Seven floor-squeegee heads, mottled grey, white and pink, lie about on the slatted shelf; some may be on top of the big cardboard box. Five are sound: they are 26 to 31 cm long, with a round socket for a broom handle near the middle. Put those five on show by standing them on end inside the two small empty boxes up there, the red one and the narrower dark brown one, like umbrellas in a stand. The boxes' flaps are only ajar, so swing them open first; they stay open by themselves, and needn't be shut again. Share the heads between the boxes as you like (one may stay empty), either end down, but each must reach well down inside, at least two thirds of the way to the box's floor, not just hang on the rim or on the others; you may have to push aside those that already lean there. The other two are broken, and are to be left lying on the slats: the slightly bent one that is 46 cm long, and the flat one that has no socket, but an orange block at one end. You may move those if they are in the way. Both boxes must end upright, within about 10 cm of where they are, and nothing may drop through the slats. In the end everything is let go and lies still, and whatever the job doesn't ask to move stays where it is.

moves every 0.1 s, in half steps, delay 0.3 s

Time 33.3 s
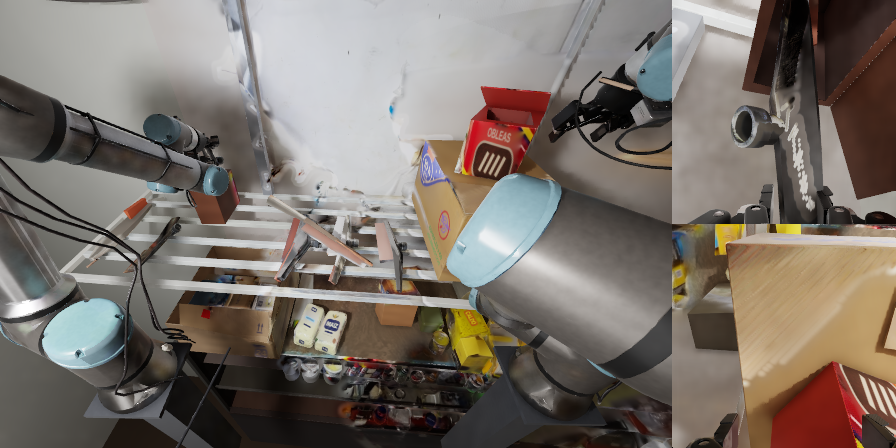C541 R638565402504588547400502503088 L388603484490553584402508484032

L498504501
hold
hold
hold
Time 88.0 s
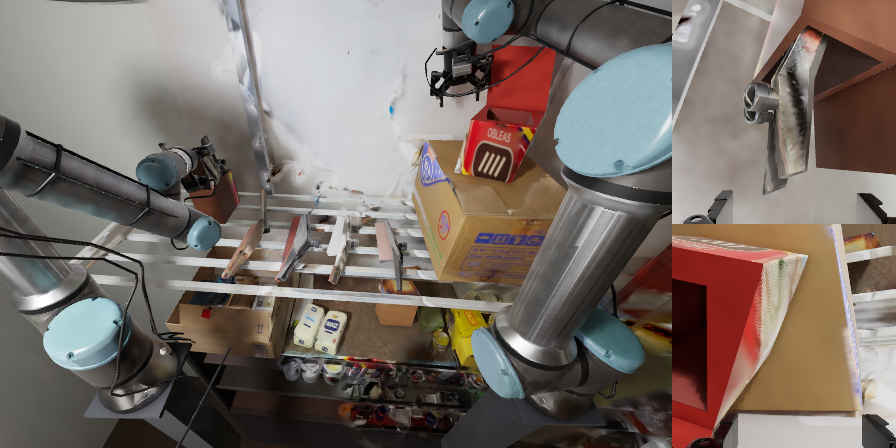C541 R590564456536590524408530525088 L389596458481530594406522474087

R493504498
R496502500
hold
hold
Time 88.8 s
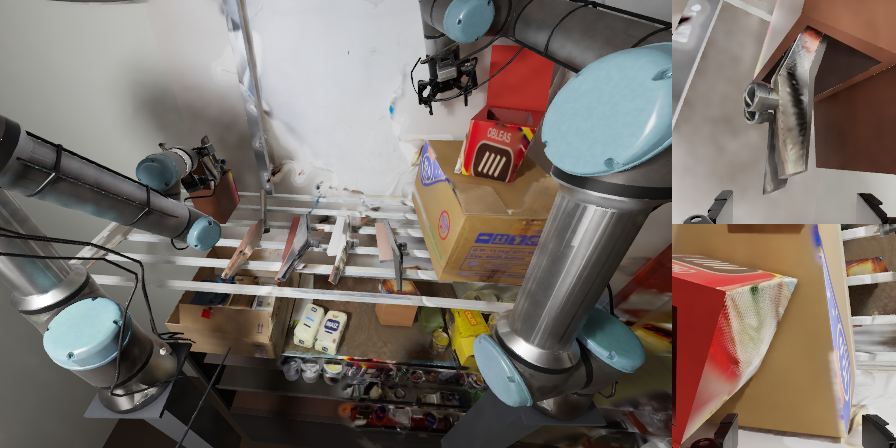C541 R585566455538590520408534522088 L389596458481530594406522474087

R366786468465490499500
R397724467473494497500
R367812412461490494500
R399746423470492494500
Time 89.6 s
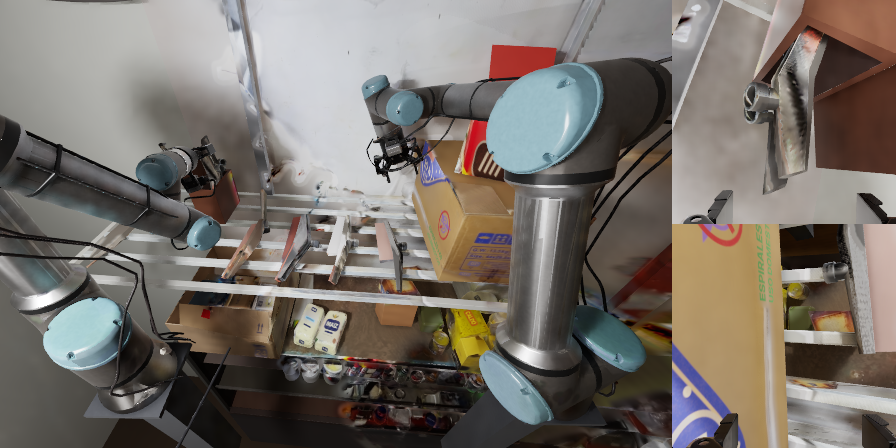C541 R557627447539592499408539505088 L389596458481530594406522474087

R458642420483496494500
R474594444488498496500
R485554467493500498500
R493528483
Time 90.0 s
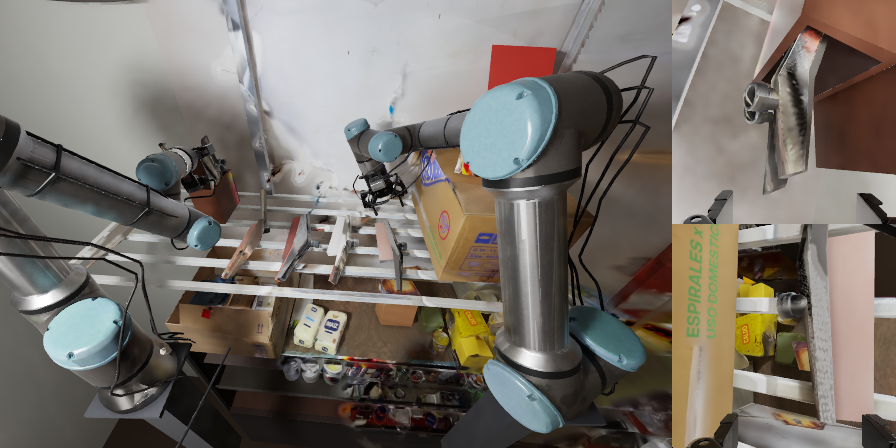C541 R550648437542591492409542499088 L389596458481530594406522474087

R497514493
R499506496
hold
hold
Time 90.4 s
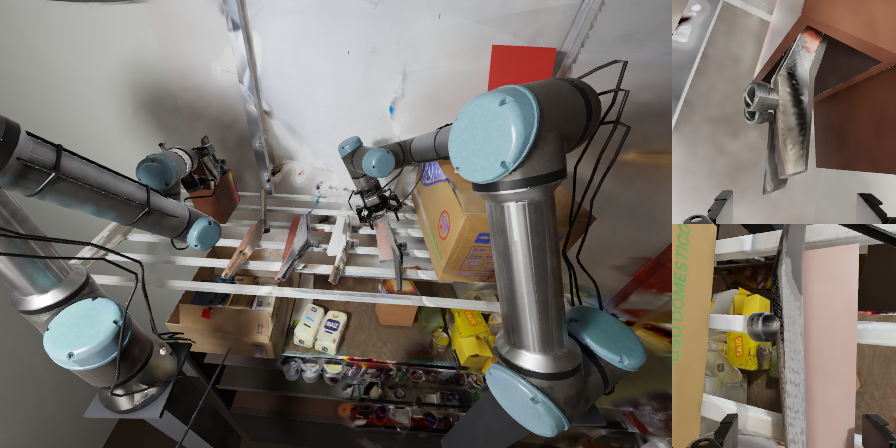C541 R547657432543590488410543497088 L389596458481530594406522474087

hold
hold
hold
R501504502
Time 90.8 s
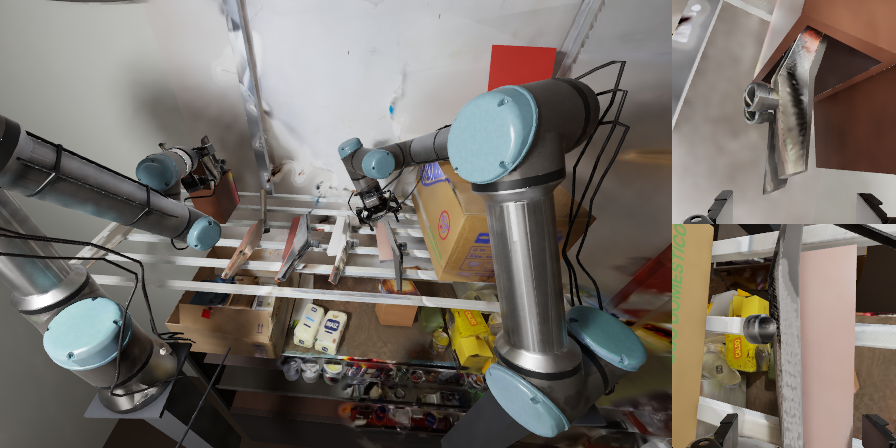C541 R547657432542590488410542497088 L389596458481530594406522474087

R501510502
R501514502
R500518500503500501500
R500520500
R500520500
R500518500
R499516498
R499514498
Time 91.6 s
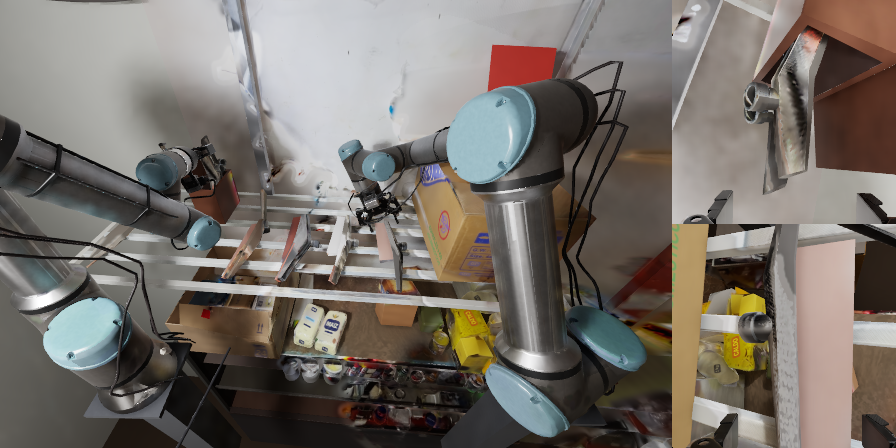C541 R547659432542590489409542498088 L389596458481530594406522474087

R499514498
R499512498
R497512499
R497512499501500502500
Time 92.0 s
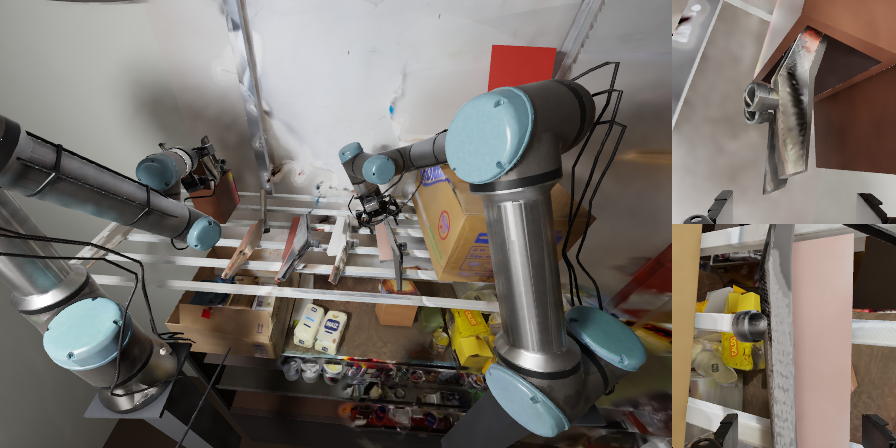C541 R547661432542590489409542498088 L389596458481530594406522474087

R498510501
R500510500
R500510500
R500510500
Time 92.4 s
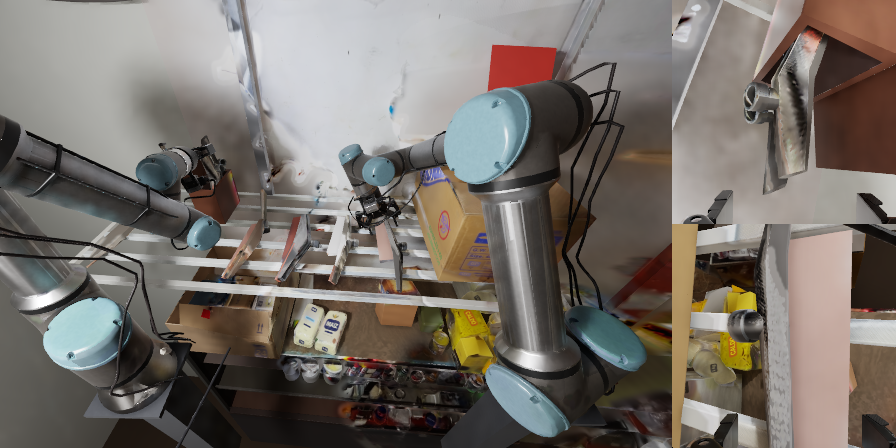C541 R547662432542590490409542498088 L389596458481530594406522474087

R500510500
R500510500
R500510500
R500510500
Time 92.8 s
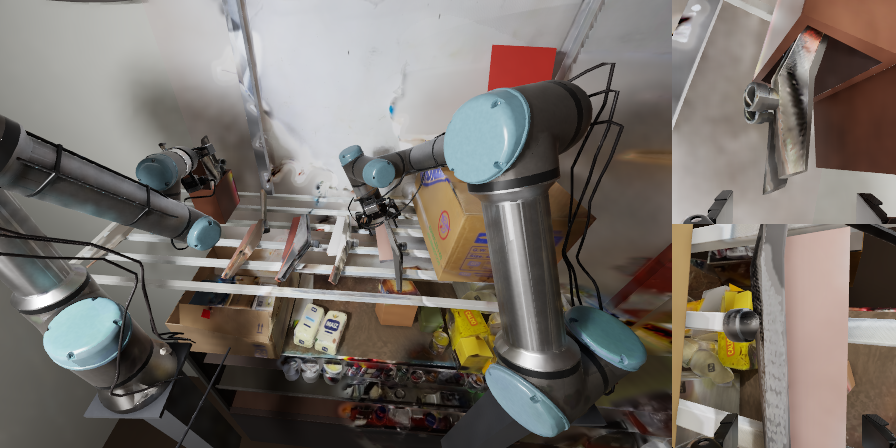C541 R547663432541591490409541498088 L389596458481530594406522474087

R500508500
R500506500
hold
hold
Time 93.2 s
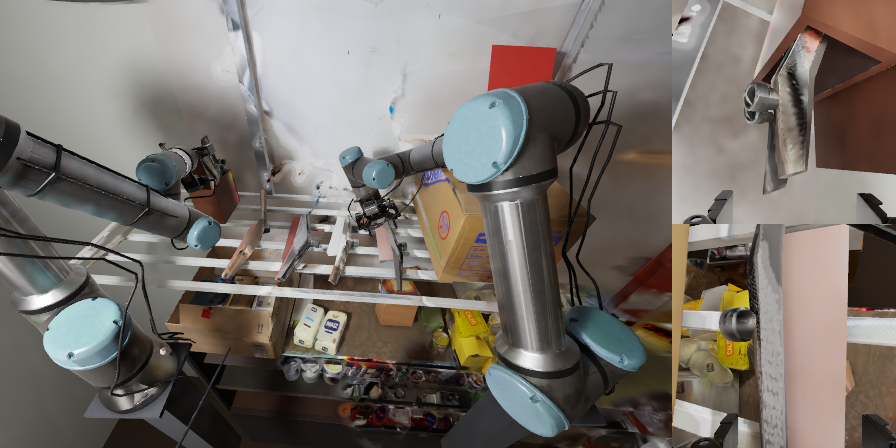C541 R547664432541591490409541498088 L389596458481530594406522474087

hold
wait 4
R500498500502500499460
R500498500502500499460
R500498500502500499460
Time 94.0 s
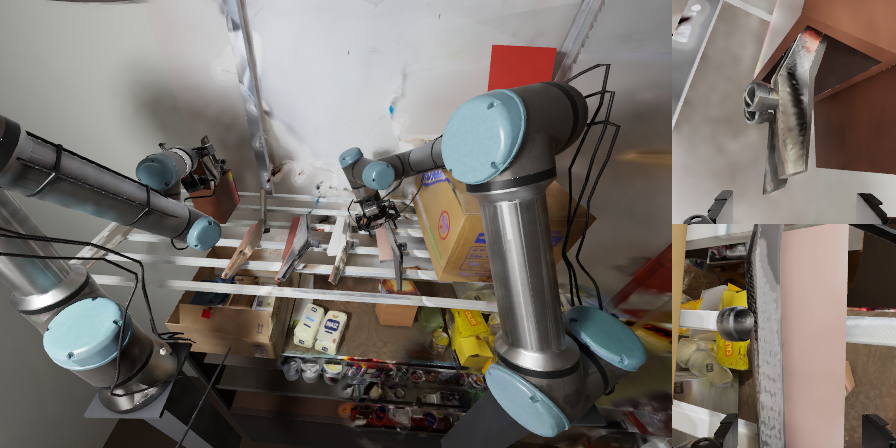C541 R547665432541591490409541498088 L389596458481530594406522474087

hold
R500496500501500502460
R500496500501500502460
R500496500501500502460
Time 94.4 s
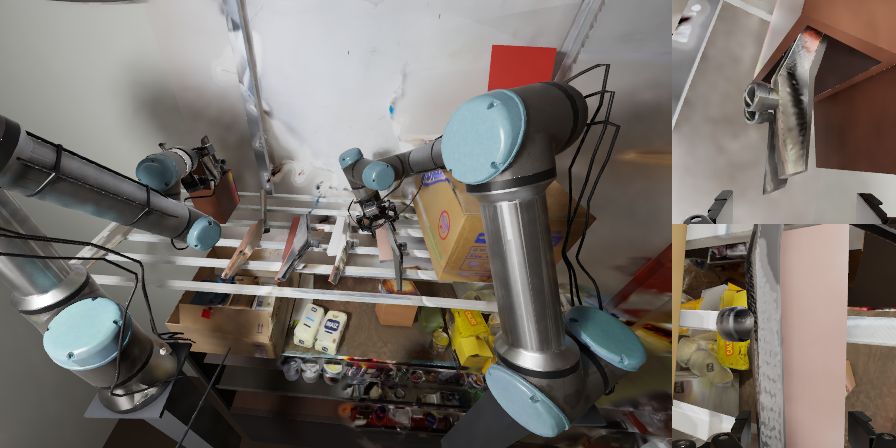C541 R547665432541590490409542498065 L389596458481530594406522474087

R500496500500500500460
hold
hold
R500488500
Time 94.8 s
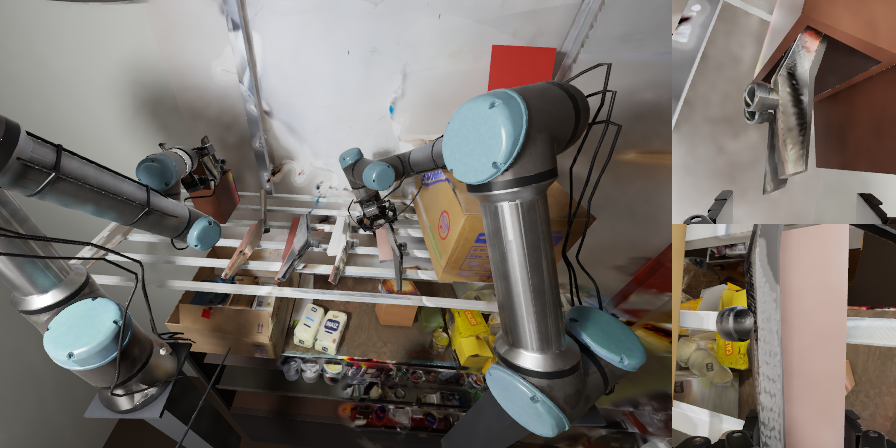C541 R547665432541591490409541498059 L389596458481530594406522474087

R499476503
R499464503
R498456501
R500456500
R500466500
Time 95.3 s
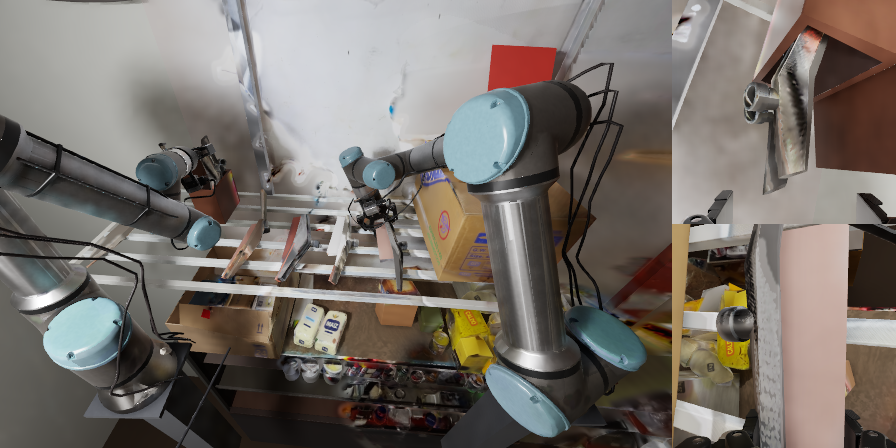C541 R547663432541591490409541498059 L389596458481530594406522474087

R500478500
R500488500
R500494500
hold
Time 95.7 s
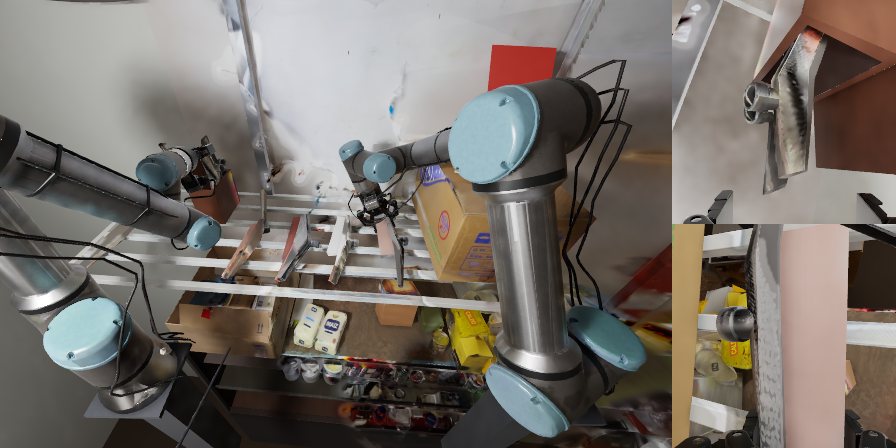C541 R547658432541591490409541498059 L389596458481530594406522474087

hold
hold
hold
hold
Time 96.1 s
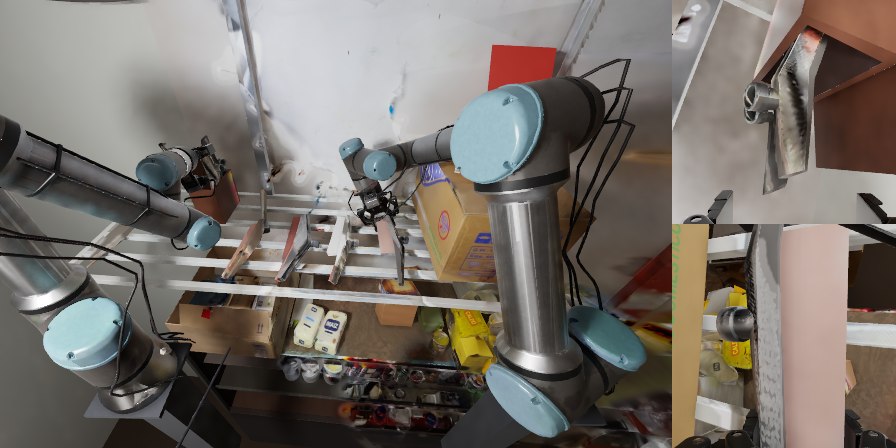C541 R547657432541590490409541498059 L389596458481530594406522474087

R499492509505498502490
R499462537517496504490
R504410576535494508490
R511344618556492512490
R523268652579492515490
R521298627566494511490
R535236634582496511490
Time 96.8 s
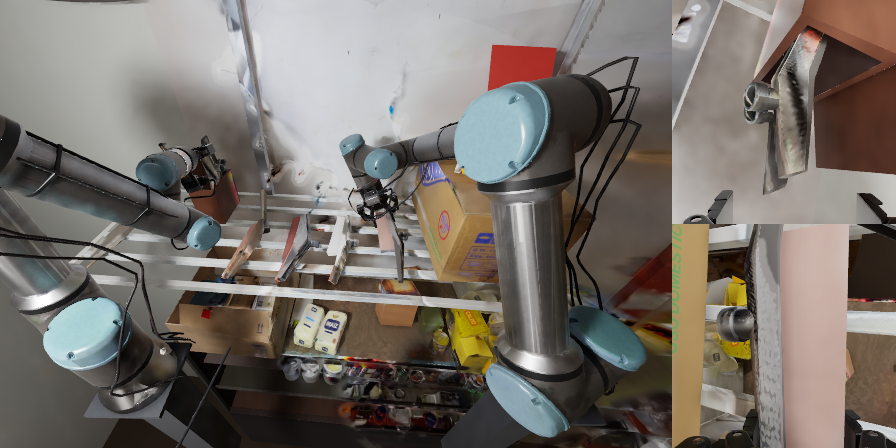C541 R546653436540592497408540500059 L389596458481530594406522474087

R531298595561498508490
R551224598578500508490
R542284570560500507490
R568202564582504507490
